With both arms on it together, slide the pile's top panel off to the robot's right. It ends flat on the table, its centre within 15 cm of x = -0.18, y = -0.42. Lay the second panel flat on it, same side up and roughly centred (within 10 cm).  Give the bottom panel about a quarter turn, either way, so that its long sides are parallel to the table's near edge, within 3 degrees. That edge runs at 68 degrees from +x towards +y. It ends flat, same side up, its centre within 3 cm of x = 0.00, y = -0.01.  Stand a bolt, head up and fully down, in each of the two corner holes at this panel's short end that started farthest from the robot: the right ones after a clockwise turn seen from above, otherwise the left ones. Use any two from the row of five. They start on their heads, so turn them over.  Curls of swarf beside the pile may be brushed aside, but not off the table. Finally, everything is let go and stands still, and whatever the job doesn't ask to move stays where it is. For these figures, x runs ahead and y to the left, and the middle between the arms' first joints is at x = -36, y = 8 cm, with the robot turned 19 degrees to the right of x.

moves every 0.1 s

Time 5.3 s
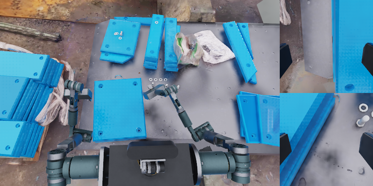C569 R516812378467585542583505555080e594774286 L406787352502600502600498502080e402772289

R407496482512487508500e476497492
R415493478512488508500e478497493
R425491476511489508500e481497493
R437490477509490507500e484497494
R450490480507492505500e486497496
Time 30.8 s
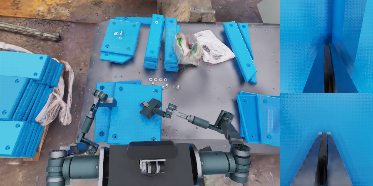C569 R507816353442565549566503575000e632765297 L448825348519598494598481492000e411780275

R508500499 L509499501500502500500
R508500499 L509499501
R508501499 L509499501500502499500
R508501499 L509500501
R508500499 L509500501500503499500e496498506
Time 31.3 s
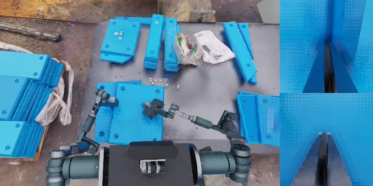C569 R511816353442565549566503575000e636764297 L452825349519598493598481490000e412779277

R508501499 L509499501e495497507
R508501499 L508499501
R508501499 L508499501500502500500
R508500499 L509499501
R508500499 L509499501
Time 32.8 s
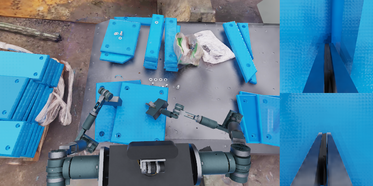C569 R517813351442566548566503575000e643762297 L457824350520598493597480486000e410777281

R500496500 L499500501e495498504
R500496500 L498500501
R500496500
R500497500 L499500500
R500497500 L499501500
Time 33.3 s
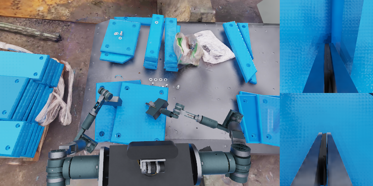C569 R517811351442566548566503575000e643761297 L457824350520598493597479486000e409777281

R500497500 L499501500
R500497501 L499500500
R500498500
R500498500
R500497500 L499500501
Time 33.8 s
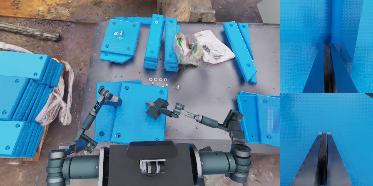C569 R517809351442566548566503575000e643761298 L457824350520598493597479485000e409777281

R500497501
R500498501
R500498500 L499500500
R500497500e502495505
R500497500e502495506
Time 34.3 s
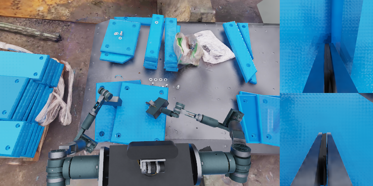C569 R517808352442566549566503575000e643760299 L457824350520598493597479485000e409777281

R500498500
hold
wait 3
R494500497500498498500e495500503
R478502488501493494500e479503509
R458502477503486489500e459506515
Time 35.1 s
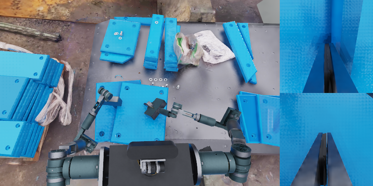C569 R511809348444569545561497580000e636760302 L457824350520598493597479485000e409777281

R442499464505480485500e441505519
R433492455507476482500e428501520
R434486449508473481500e422495518
R440481448509473481500e424490513
R451480453510475483500e431486508
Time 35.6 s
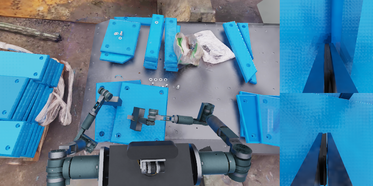C569 R483804324453582533514470594000e603759309 L457824350520598493597479485000e409777281

R464481462509480487500e446486504
R479487477506488492500e467490501
R491493490502495497500e486496500
R498498498
hold
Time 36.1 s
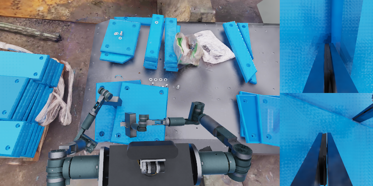C569 R475800315456584532497463593000e588756309 L457824350520598493597479485000e409777281

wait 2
R492502500498500501500e496503496
R472507500492499504500e487510485
R452512500485498509500e477516473
R444517500480499512500e471518465
R447521500479501513500e470516463
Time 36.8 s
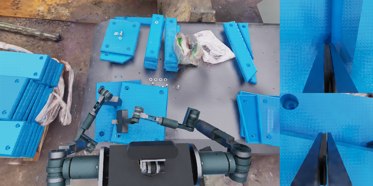C569 R455806316445582512498484599000e580761299 L457824350520598493597479485000e409777281

R457520498482502512500e474511467
R475515498488502508500e483507478
R491506498495501503500e494503491
R498501499
hold
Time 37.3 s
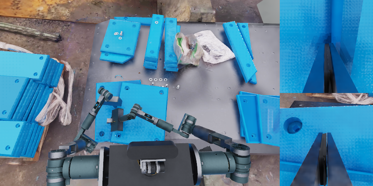C569 R446810315437578502500498600000e574763290 L457824350520598493597479485000e409777282

hold
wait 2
R500502500 L500501506500501501500
R500505500 L501502512500501502500
R500505499 L502501515500500502500
R500505499 L503501514500500502500
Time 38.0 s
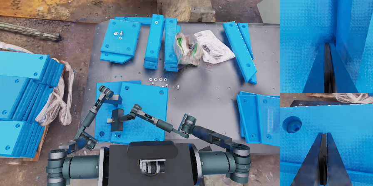C569 R446812315437578501501499600000e574763290 L457825355518598492597481485000e410775286

R500505500e504497507 L503500514501500503500
R501506500e504497509 L503500514
R501506501 L503501514500500502500
R501505500 L502501513500499503500
R500505499 L502500514
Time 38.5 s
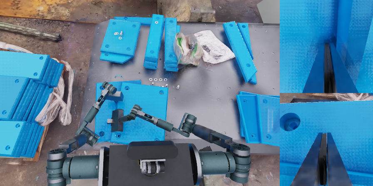C569 R446814315437578502501498600000e575763292 L458826362513599493598486485000e412772292

R500505499 L502501514501500502500e499491515
R500505500 L502501514501500503500e498490516
R500505500e503497506 L503500514
R500505499e503497507 L502500515500500502500
R501505501 L502501515500500503500
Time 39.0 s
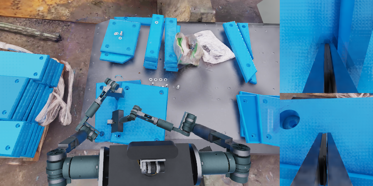C569 R446817314437578501500499600000e575762293 L459827369509599494598490486000e413767299

R501506500 L503501514501500503500
R500505499 L503500513
R500505500 L502501513500500502500e501488514
R500505500 L502501514500500503500e501486516
R500505499 L501500515501500503500
